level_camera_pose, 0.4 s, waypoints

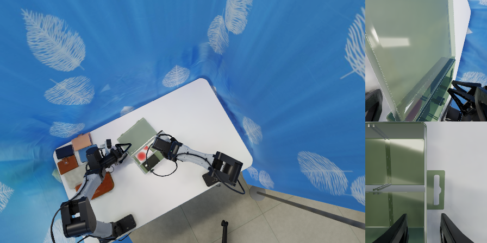R -90 1143 124, -21 95 22, 74 1 68, 35. L -314 1140 107, 68 50 54, 35 -87 35, 98. Camera 1192, -1 97 23, 100 1 0
R477786281479595522574501568035 L422785277568550554535413535098

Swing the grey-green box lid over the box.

R478788281481596521574500568022 L424781284565551557549415520093
